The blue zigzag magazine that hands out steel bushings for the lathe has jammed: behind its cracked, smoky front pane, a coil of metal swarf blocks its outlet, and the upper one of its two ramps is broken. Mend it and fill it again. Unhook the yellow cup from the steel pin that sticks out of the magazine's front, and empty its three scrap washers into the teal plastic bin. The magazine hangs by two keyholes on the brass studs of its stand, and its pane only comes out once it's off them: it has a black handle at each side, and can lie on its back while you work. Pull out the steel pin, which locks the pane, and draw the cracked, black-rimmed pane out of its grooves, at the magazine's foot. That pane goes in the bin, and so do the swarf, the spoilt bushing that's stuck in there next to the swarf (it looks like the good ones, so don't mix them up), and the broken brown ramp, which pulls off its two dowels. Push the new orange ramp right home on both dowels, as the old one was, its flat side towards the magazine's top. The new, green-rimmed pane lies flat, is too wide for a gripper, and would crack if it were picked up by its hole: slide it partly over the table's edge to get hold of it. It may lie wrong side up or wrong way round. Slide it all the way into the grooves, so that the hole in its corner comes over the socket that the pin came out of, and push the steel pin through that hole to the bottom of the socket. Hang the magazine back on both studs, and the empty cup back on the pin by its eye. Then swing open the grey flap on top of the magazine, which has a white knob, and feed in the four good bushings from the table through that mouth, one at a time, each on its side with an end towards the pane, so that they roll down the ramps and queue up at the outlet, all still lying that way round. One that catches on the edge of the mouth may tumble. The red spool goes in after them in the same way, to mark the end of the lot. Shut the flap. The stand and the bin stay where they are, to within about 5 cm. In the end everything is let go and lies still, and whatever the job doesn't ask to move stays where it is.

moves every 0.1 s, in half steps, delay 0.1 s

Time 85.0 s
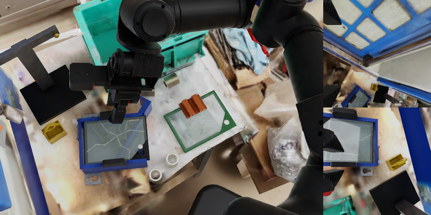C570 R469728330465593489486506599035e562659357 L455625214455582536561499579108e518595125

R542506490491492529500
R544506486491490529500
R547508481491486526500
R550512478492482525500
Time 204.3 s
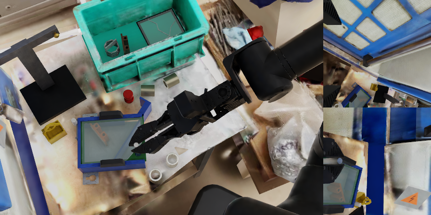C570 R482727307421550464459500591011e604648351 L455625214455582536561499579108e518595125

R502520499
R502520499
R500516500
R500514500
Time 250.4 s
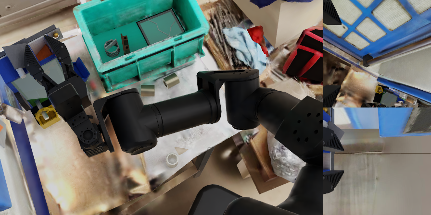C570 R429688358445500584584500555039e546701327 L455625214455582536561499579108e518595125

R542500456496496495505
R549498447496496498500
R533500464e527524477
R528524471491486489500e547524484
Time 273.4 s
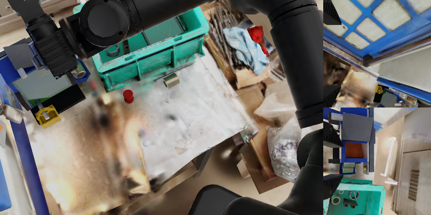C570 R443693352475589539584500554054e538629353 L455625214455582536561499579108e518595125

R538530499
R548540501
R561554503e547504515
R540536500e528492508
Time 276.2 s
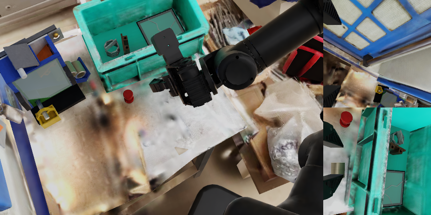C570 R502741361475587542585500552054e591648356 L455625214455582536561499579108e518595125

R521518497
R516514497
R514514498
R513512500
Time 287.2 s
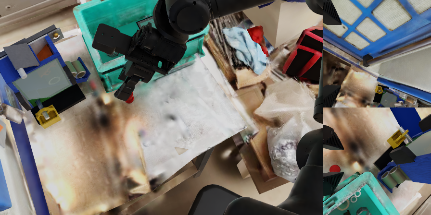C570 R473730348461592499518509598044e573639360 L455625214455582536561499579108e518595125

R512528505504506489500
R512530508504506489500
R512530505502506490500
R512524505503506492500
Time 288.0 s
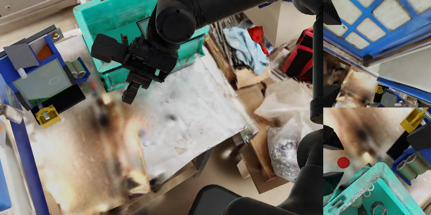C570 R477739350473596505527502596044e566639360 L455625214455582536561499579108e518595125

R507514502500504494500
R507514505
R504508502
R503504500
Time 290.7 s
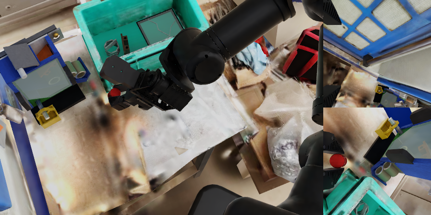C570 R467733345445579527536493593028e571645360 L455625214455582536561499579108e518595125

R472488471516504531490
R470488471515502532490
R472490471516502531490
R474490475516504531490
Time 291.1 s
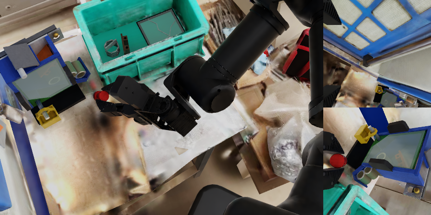C570 R459727341427556540542490590028e565651359 L455625214455582536561499579108e518595125

R469490476516504531490
R470486481516506531490
R469480482516508531490
R466470487518510530490
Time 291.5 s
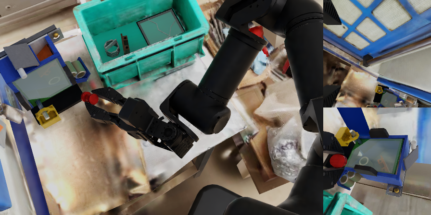C570 R453723338419531550549490586028e553660356 L455625214455582536561499579108e518595125

R464464492518510530490
R465454499517514533490e467554473
R467448505518518530490e498576470
R472438513515522527490
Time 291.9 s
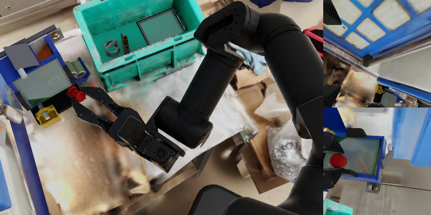C570 R447714337420508559558490581028e546669351 L455625214455582536561499579108e518595125

R475430524512526526490
R480424533511530525490
R483420538510532523490
R480422544510530523490
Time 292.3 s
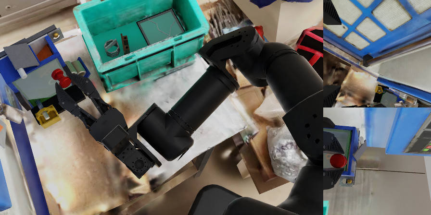C570 R442698342432487572573494568028e549685344 L455625214455582536561499579108e518595125

R475424548510530523490
R470458544506520513490e476534460
R469492537501508504490
R477508535
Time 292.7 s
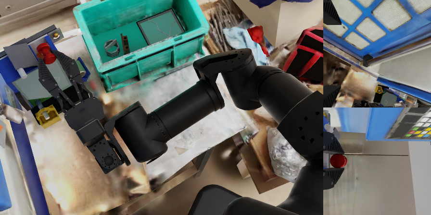C570 R436687350446475580583500556028e545694335 L455625214455582536561499579108e518595125

R486500520
R486496515e505524475
R485498513e507530471
R493510519
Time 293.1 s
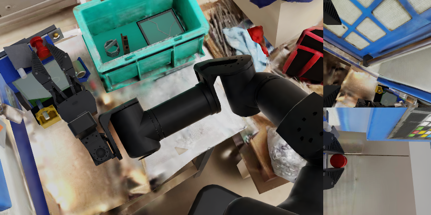C570 R432687354446475580583500556028e544696332 L455625214455582536561499579108e518595125

R493506516
R492500512
R489502512e500518479
R489504512e502522475
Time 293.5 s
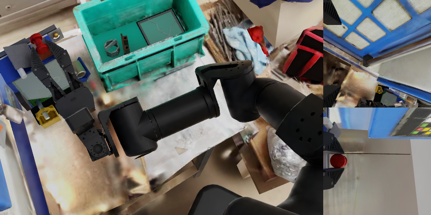C570 R431688356447474581583500555028e544698330 L455625214455582536561499579108e518595125

R495512512
R495514510
R498514507
R497514505
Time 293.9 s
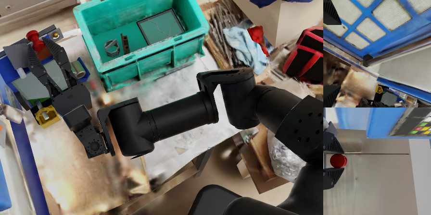C570 R430687357447474581583501555028e544700327 L455625214455582536561499579108e518595125

R497514505
R500514506
R500514506
R498514504
R498514504
R500514506
R500514506
R498514504
R498514504
R500514506
R500508506
R501502507
R502500506
R501498504e507512489
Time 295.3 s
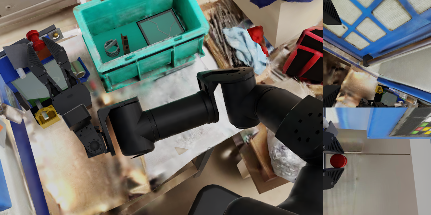C570 R430687358447475581583500555028e544701327 L455625214455582536561499579108e518595125

R500498503500500500514e505512488
R501502502498500501511
R500500500500500500509
hold
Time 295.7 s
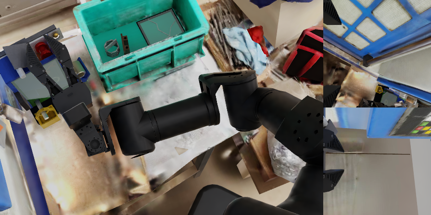C570 R430686358447474581583500555035e545701326 L455625214455582536561499579108e518595125

hold
hold
hold
R516500476499500496500
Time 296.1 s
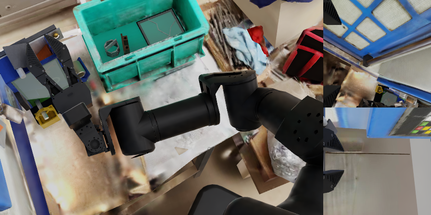C570 R430686358447474581584500555037e546702326 L455625214455582536561499579108e518595125

R532498451500498494500
R539492438499494496500
R512502443501490483500e526514491
R484508451503486476500e512512487
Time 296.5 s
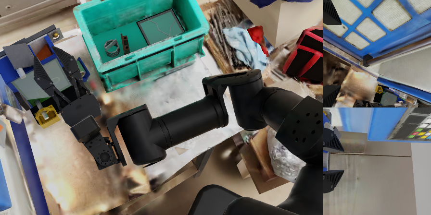C570 R434687349443478579582495557037e549703327 L455625214455582536561499579108e518595125

R484506469501492483500
R485502476500492482486
R482502476500488479486
R484492482501490483489
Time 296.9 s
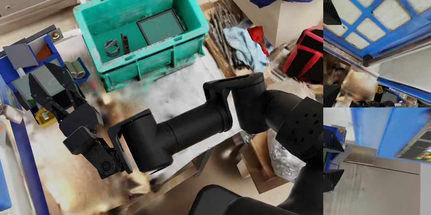C570 R431690341434488574575481563031e551704326 L455625214455582536561499579108e518595125

R488494486503490482495
R490492488503490482500e499494508
R493490492503492482500e500494506
R498492494499494490500
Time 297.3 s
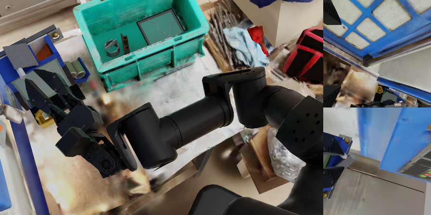C570 R428691338427499569565467568023e550702329 L455625214455582536561499579108e518595125

R496490493501494489500
R493494492501492483500
R492488491501490483500
R496488498502494490500
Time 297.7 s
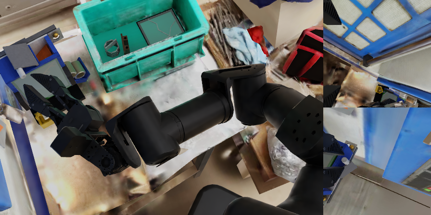C570 R427692335424509564556460572023e549700330 L455625214455582536561499579108e518595125

R498486501
R500492503
R498492501
R500492503
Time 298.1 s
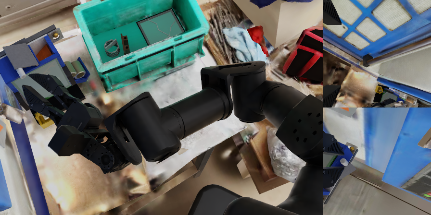C570 R427691336423509563555459573023e548699331 L455625214455582536561499579108e518595125

R500494503
R500494503
R500494503
R500494503
R498494501
R500494500
R500496500
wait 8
R488500510
R476500521
R471504528502502499500
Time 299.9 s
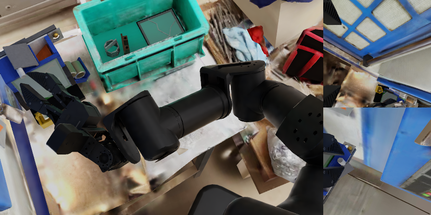C570 R425690337423508563555459573023e548699331 L455625214455582536561499579108e518595125

R470504526
R488496520489504509500
R510488515477504520500
R520488514471504522500
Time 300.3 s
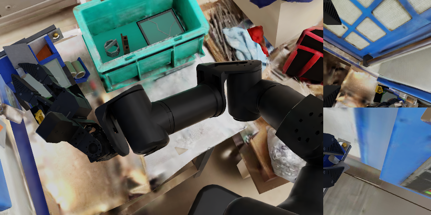C570 R422688341424507564558466574023e546698331 L455625214455582536561499579108e518595125

R521488516471504522500
R523494517471504522500
R524500516471504522500
R524504516471504522500
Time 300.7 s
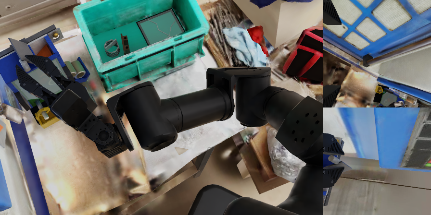C570 R425685344424507564564492577023e551702329 L455625214455582536561499579108e518595125

R523504515471502522500e530514492
R523508515473502521500e532512491
R523510515473504521500
R523516515471504522500
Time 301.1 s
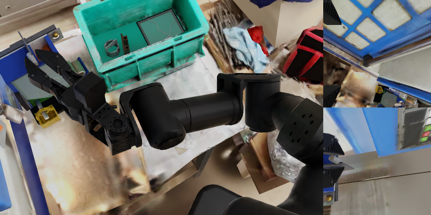C570 R430684347424507564564519574023e557705326 L455625214455582536561499579108e518595125

R522518513471502522500
R522522513471502522500
R522524513471502522500
R519528510472504519500
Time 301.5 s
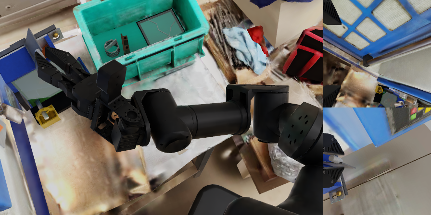C570 R434685349423506564558548566023e563710319 L455625214455582536561499579108e518595125

R518532511472504519500
R512534508471502522500
R513538510470504520500
R511540507470504520500e511512472
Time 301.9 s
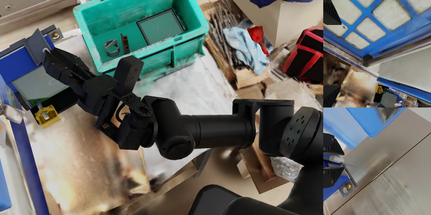C570 R437690351424507564550569552023e566713313 L455625214455582536561499579108e518595125

R510540505471502522500e509508477
R504536502482500513500
R506530500488502505500
R523514480
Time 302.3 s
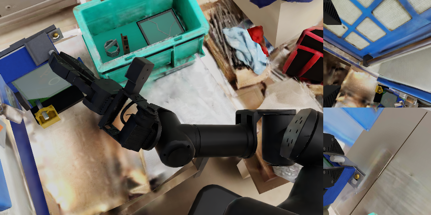C570 R438694352424506564542581542023e568715309 L455625214455582536561499579108e518595125

R541504459499500496500e535498504
R543512442506498482537e537494516
R536522440512498471537
R530526440512496468528
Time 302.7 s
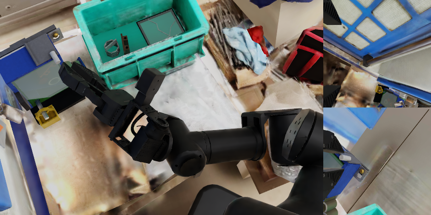C570 R446696345425511566549577542040e572714309 L455625214455582536561499579108e518595125

R527526443512496468511
R527526445512498468500
R527526445514498467500
R522522449512498471500
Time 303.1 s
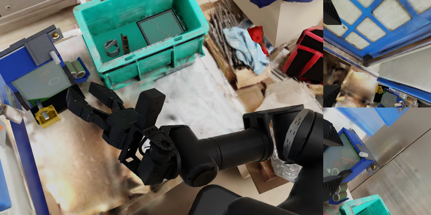C570 R452701334429523567565559548059e574714310 L455625214455582536561499579108e518595125

R516516457510498475500
R514514464507498481500
R507504478505498490500e505510472
R506506482503498492500e508512464
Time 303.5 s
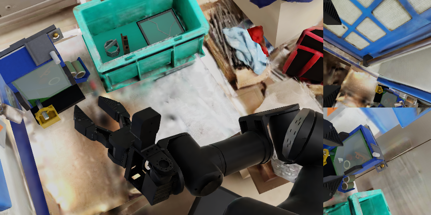C570 R456704326433529568573544553059e573714309 L455625214455582536561499579108e518595125

R510514484502500487500
R511512485504500489500
R507506484503498492500e505506475
R505506485502498493500e507508468
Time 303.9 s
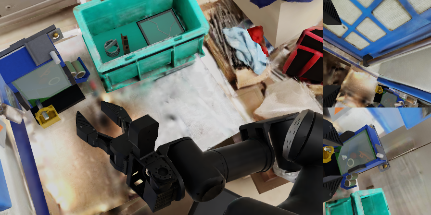C570 R457706324435532569576537554059e574716305 L455625214455582536561499579108e518595125

R508510488502500493500
R507510489502500493500
R505508488502500493500
R502504490e502504480
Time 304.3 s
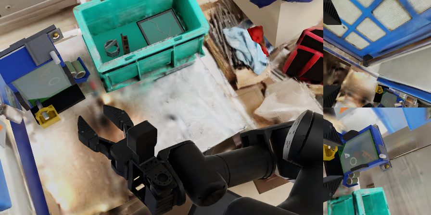C570 R459707322437534570578533554059e574716301 L455625214455582536561499579108e518595125

R500502494e504504483
R503506497
R502504499
hold
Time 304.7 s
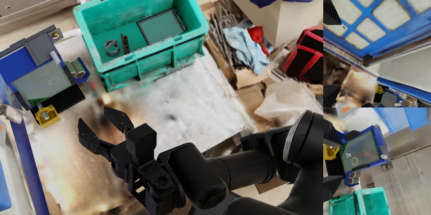C570 R459707321437534570578532554059e574717299 L455625214455582536561499579108e518595125

hold
hold
hold
hold
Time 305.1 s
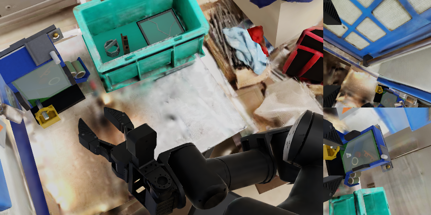C570 R459707321437534570578532554059e574717299 L455625214455582536561499579108e518595125

hold
hold
hold
hold
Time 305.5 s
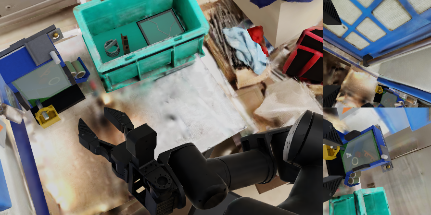C570 R459707321437534570578532554059e574717299 L455625214455582536561499579108e518595125

hold
hold
hold
hold
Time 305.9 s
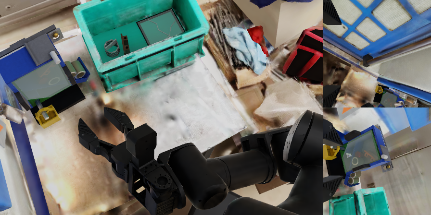C570 R459707321437534570578532554059e574717299 L455625214455582536561499579108e518595125

done
